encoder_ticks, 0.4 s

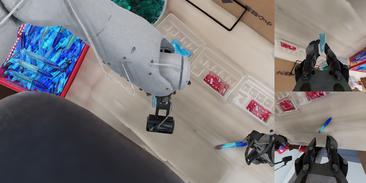R joints 7 -31 -25 -99 39 39 43, 377 -248 106, 0 23 -97, -22 -95 -23, 33. L joints -16 -86 45 -88 56 -42 -16, 351 38 74, -1 -1 -100, -51 86 0, 13. Camera 193 -13 972, 14 10 -98, 60 -80 0
2125,1700,1759,919,2487,2494,2538,33,1870,1071,2558,1043,2684,1572,1868,13

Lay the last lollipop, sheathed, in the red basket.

2125,1700,1759,919,2487,2494,2538,34,1841,1071,2566,1026,2675,1572,1875,0
